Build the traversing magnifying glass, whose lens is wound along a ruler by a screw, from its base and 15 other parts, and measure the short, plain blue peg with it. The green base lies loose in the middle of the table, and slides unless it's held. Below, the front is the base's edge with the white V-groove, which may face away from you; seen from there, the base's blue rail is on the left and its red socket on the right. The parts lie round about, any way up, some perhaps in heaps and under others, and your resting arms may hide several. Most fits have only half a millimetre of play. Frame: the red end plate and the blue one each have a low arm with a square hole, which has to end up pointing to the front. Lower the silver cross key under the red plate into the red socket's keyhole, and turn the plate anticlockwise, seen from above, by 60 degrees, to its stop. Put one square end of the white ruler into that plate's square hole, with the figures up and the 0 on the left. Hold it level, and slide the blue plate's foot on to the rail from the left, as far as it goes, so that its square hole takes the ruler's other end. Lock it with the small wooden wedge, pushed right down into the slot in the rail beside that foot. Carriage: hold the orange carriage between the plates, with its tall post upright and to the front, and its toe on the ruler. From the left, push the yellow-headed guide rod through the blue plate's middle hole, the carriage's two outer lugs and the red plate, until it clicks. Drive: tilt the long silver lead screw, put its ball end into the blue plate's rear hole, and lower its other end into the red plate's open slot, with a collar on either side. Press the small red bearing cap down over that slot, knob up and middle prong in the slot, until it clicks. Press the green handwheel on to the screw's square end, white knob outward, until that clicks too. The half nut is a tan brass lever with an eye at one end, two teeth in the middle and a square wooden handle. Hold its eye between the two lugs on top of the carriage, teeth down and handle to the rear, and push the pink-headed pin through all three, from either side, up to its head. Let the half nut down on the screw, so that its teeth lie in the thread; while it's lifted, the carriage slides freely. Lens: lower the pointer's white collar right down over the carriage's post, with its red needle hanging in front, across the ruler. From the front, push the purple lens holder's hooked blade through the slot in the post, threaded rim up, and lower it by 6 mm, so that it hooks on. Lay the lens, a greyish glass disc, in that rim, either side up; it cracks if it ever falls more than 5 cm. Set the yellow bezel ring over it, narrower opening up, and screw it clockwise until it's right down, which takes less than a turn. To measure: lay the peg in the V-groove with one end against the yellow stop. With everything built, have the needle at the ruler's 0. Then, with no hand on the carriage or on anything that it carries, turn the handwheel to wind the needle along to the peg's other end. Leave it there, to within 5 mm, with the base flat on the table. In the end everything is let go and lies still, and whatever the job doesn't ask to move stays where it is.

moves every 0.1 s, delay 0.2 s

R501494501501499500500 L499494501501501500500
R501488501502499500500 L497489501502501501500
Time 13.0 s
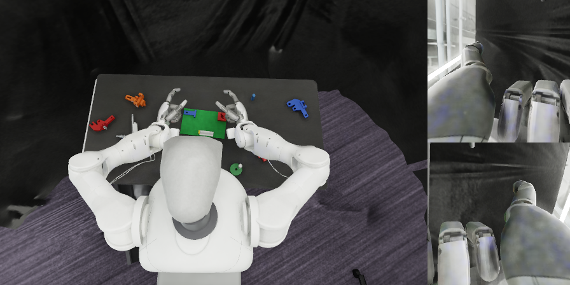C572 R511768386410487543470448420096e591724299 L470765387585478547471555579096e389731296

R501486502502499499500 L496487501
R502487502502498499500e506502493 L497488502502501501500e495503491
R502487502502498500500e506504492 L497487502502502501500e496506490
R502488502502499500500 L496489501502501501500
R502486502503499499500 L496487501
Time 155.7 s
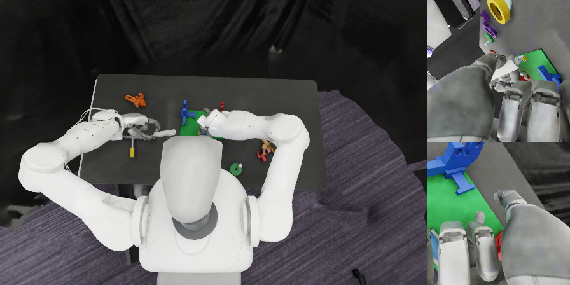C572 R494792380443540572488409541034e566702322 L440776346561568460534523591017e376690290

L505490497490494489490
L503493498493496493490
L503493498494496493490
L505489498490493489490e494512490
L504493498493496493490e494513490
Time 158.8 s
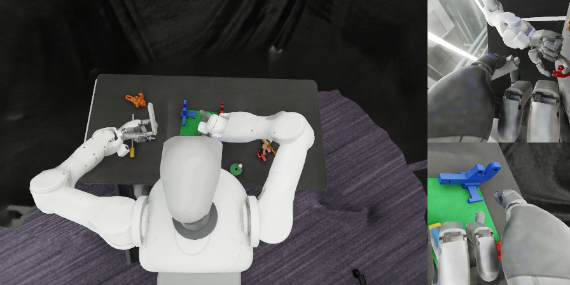C572 R488785375427534559476406524034e568696322 L441760345593479470536551578017e370716276

R496494495503494499500 Le499506493
R496495495503494500500 Le499507492
R495492493504490499500
R494491492505489498500
R496494495503494499500
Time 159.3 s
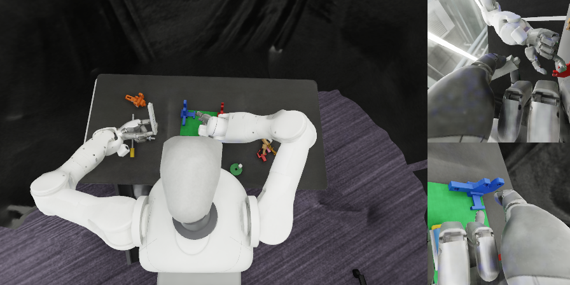C572 R485781372419532549470405513034e568692322 L441760345593479470536551578017e370718275

R496494495503494499500
R494492493504491499500
R493491492505489499500
R496494495503493499500 Le500506493
R497494496502494499500 L505501499497497498490e500508492
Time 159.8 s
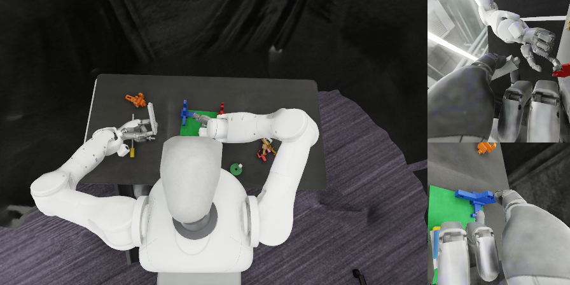C572 R482777369413531537467406500034e567687321 L441760346593479470536551578017e370719274

R495492494504491499500 L511502498494494494490
R494491492505490499500 L513502499493493493490
R496494494503493499500 L509502499495496496490
R496494495503493499500 L509502499496496496490
R494492493504491498500 L512502499494494494490
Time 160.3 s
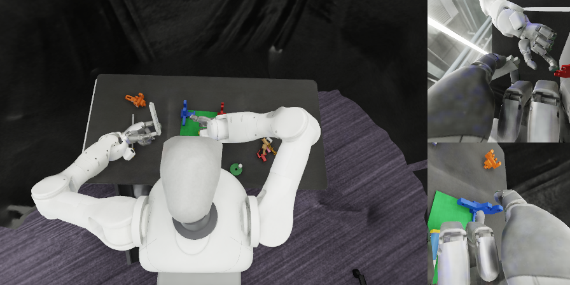C572 R479773365408531526466407489034e566683321 L445760345593471479534555577017e370721272

R493491492505490498500 L514502498493494493490
R495494495503493499500e502498499 L509501499496496495490e502509493
R496494495503493499500e502498499 L509502499496496495490e502510492
R496492494504491499500 L512502498494494494490
R494491493504490499500 L514502498493494493490
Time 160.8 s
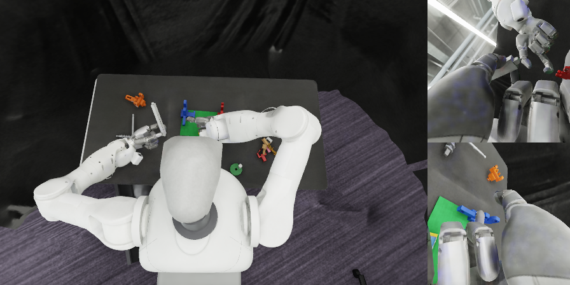C572 R476769362406532514465409477034e565679320 L450761345591460491533559574017e371723270

R496495495503493499500 L509502499495496495490
R496495494503493499500 L509501499495496495490
R495493493504491499500 L511501500495494494490
R494492494504491499500 L512501499495494494490
R495493495504493499500 L510501499495495495490e503511492
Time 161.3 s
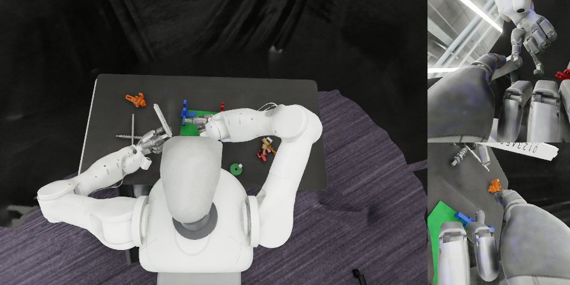C572 R474765359406534501468412466034e564675320 L456762344587451505532564570017e372726269

R496494495503494499500 L508501499495496496490e504512491
R496495495503494499500 L508501499496496496490
R497495495503494499500 L507500500497496496490
R497495496502494499500 L506500500497497496490
R497496496502495499500 L505500500497497496490
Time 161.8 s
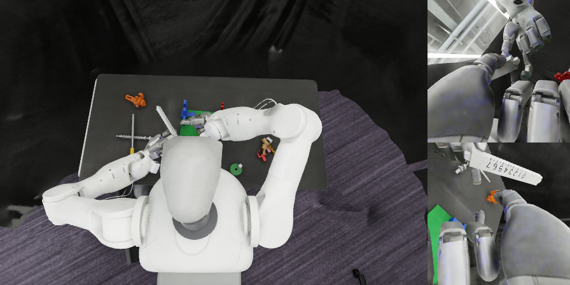C572 R471762356407536491471415456034e562672319 L461763343582445517531567567017e373731267

R497497497502496499500 L505500500497497496490
R498497497501497500500 L504500500498498497490e504510490
R499497498501497500500 L503500500498498498490e504510488
R498498498502497499500 L503500500498498498490
R498498498502497499500 L502500500498498498490
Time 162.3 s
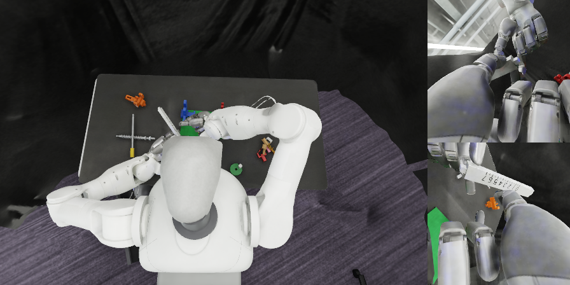C572 R470760354408537485474417451034e560669318 L464763343578442524532569565017e375734266

R499498498 L502500500498498498490
R499498498501498500500 L502500500499498498490
R498498498501497500500 L502499501499498498490e504509490
R498498498501497500500 L501499501498498498490e504509488
R499498498501498499500 L501501500498498498490
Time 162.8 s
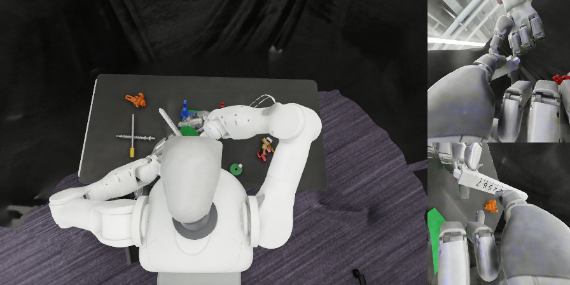C572 R469759353410539482476418448034e560668318 L466764343575440528532570564017e376737264

R499498498501498499500 L501501500
R499498498501497500500 L501500500499498499490
R499498498 L501499500499497498490
R498498499501498500500 L501500501498498498490e505509489
R498498498501497499500 L501500501498498498490e506510487
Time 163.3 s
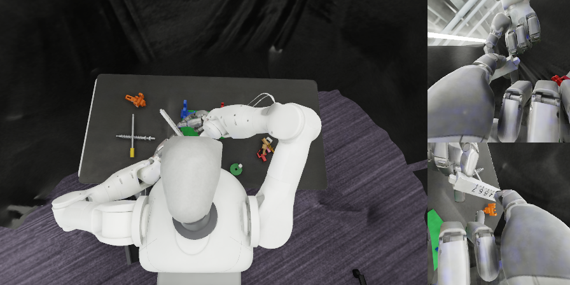C572 R468757352411539478478419445034e559667318 L468764342573439532532571562017e377740262

R499499498 L500500500
hold
L497500501
L497500501
L497499501
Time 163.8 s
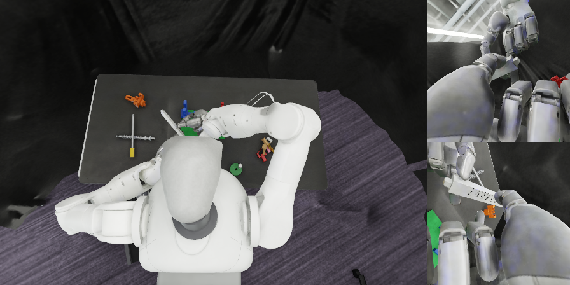C572 R467757352412540476478420444034e558666317 L469764342571438534533572561017e379742259

hold
hold
hold
hold
R497501500
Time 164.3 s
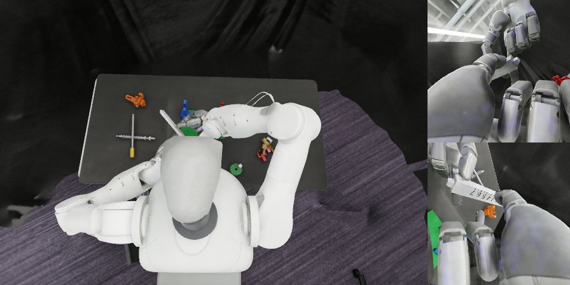C572 R467757352412540476478420444034e558666317 L468764342571438535533572562017e379742259

R495501499501499500500
R495501499
R495502499
R495502499
R496501500
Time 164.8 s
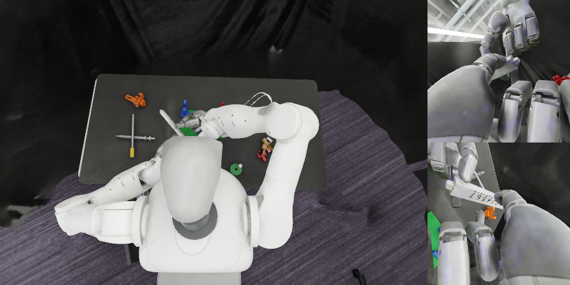C572 R466757351412541476479420443034e557667318 L468764342571438535532572562017e379742259

R496501500500500501500
R496501500
R497501500
R497500500
R497500500
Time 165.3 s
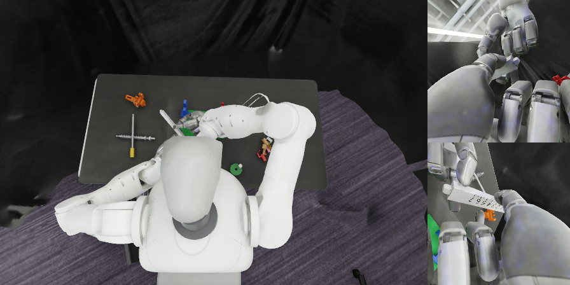C572 R463758351412540475480420443034e556668319 L468764342571438535532572562017e379742259

R497501499
R497501499
R497501500
R497501500
R498500500
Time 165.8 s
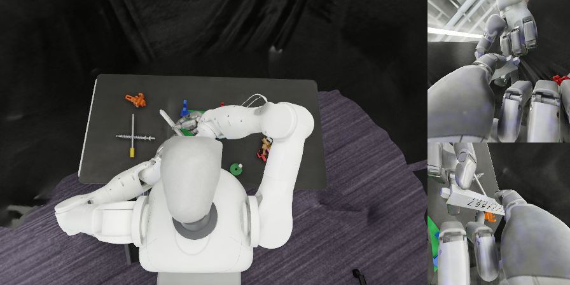C572 R462759350412540475480420443034e555668319 L468764342571438535532572562017e379742259

R498500500
R497501500
R498501500
hold
hold
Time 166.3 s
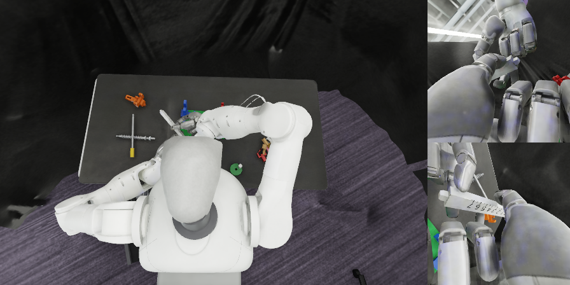C572 R461759350412540475480420443034e554669320 L468764342571438535532572562017e379742259

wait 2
R499500500500499501465
R500500500500499501465
R500500500500500500486
R500500500500500500486
R500500500500500500486
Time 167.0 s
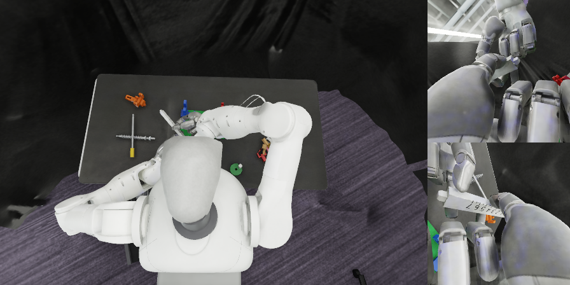C572 R461759350412539475480420443017e554669320 L468764342571438535532572562017e379742259

hold
hold
hold
hold
L500500500500500500521
L500500500500500500521
L500500500500500500515
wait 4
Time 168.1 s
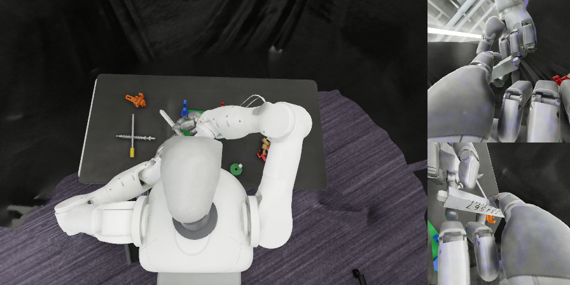C572 R461759350412540475480420443017e554669320 L468764342571438535533572562033e379742259

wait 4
L495501497
L490502495
L488502494
L487502493
L487502493e497496488
L488502494e498498487
R504504502503498498490 L492507494498499503500
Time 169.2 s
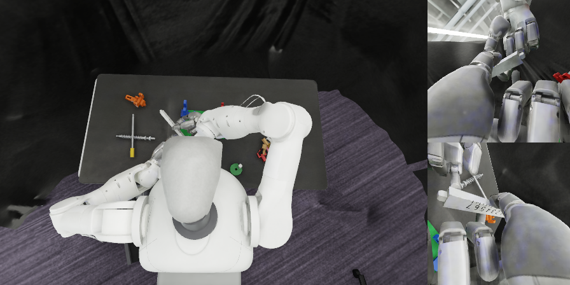C572 R461759350412540475480420443017e554669320 L463765340571438535532572562033e376739257

R507507504505497495490 L495510493496498506500
R507508505506497495490 L495511493496498507500
R508509505506496495490 L494511493496499507500
R507507505505497496490 L496509494497499506500
R506507505505497496490 L496510496497498506500e499497491
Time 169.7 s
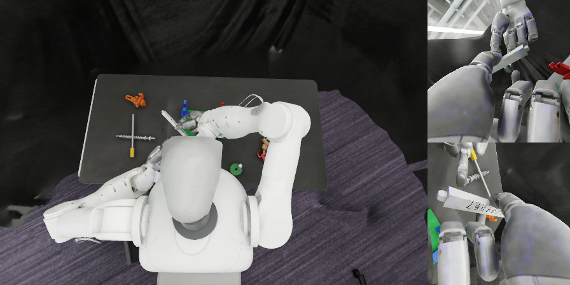C572 R463762352415547474478426437017e552668320 L459769337575446539525577559033e374735253

R508508505506496495490 L495510496496498507500e499496490
R509509505506496494490 L495511496495498508500
R508509506506496494490 L495511496496499508500
R505506504504497496490e502504502 L497507497497499505500
R505506504504498497490e504505502 L498506504497499505500
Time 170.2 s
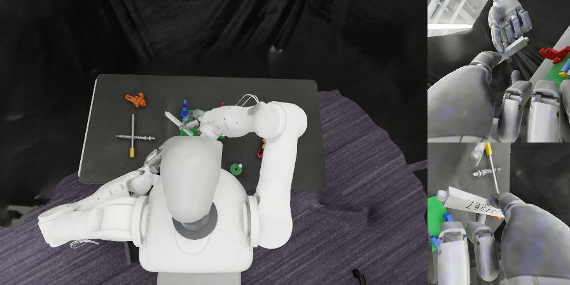C572 R468767354422557474476435428017e549667319 L456775335580459545512583554033e372732250

R508508506505497496490 L497507510496499506500
R509509505506496495490 L497506512496498507500
R508509505506496494490 L497506512496498508500
R505506504504497496490 L498504508498499505500
R505504503504498497490e504504502 L499503509498499504500
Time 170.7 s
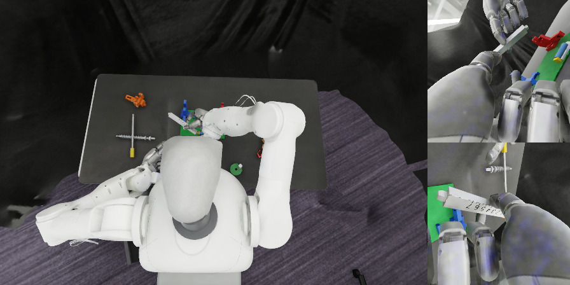C572 R471771356429566475476444421017e548668320 L455779338583473549500587549033e371731251

R505505503504498497490e506505502 L499503512497499505500
R505506504503498497490 L499502514498499504500
R506506504504498497490 L499502514498499504500
R506506503504498497490 L499502513497499505500
R505506503504498496490 L499502514497499505500
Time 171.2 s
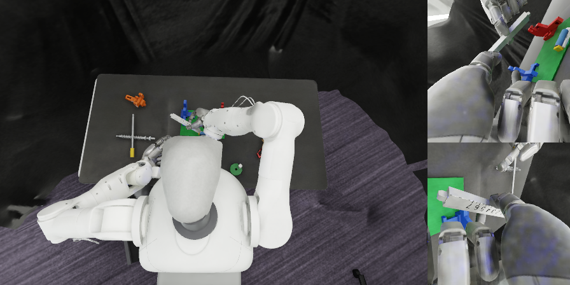C572 R474774358435572477476451416017e548669320 L455780344584482552491589545033e372732253

R504505503504498497490 L500502512498499504500
R505505503503497497490e505506502 L499502512498499504500
R505506504503497496490e507506503 L499503513498499505500
R506506505504498497490 L499502514498499505500
R505505504504498497490 L499502514497499504500
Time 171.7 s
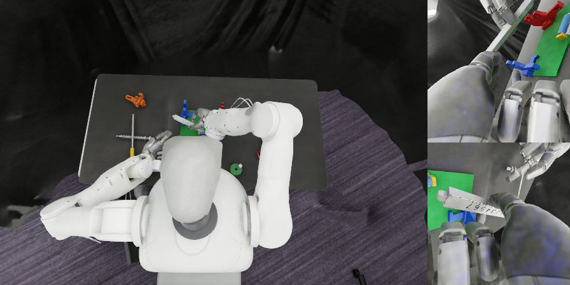C572 R477778359441578479477459412017e547670321 L454782351584492554482590540033e373734256

R505506503504498496490 L499502514497498504500
R505506503504498496490 L500503513498498505500
R505505503503498497490e504505502 L500502512498499504500
R505506503503498497490e506507502 L500502512498500504500
R506506504504498497490 L499503513498499505500
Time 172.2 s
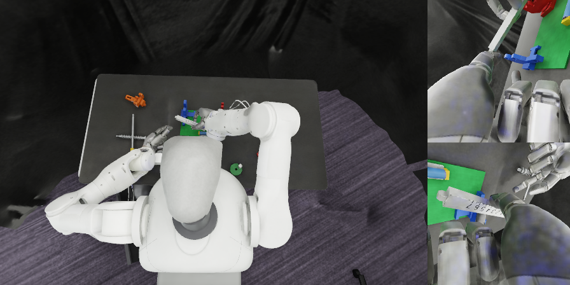C572 R480781361447583482478467408017e545671321 L454784359582502557473590536033e375737260

R506507504504497497490 L499502514497499505500
R505507504504497497490 L500502514497499505500
R505507503504498497490 L499502514498499505500
R505507503504498496490e503507502 L499502513498499504500
R504506503504498497490e505507502 L500502512498499504500
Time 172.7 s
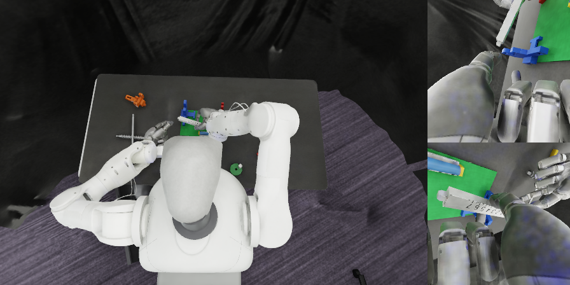C572 R483784362453587486481474405017e546674322 L454785366581512558464588531033e377739265

R505507504503498498490 L500502512497499504500
R506510504503498497490 L499503513497499504500
R505511503504498496490 L499503514498499505500
R505510503504497496490 L500502514498499505500
R505510504504497496490e504510503 L500502514497499505500
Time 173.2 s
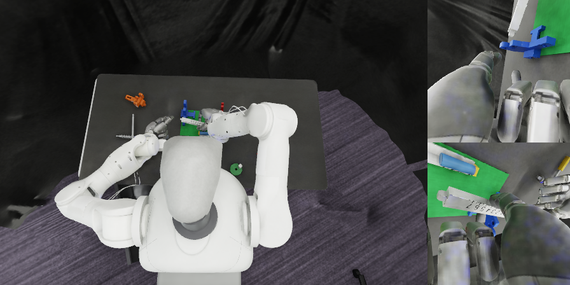C572 R486789364459591490483482403017e545677323 L453787373578522559457586526033e380740270

R505510504504498497490e507512503 L500502513497499504500
R506509503503499498490 L500502512498499504500
R505508503503498497490 L502502510499499503500e502495515
R503507503503498497490 L504502509e502494515
R503507502502499498490e504508502 L504502509
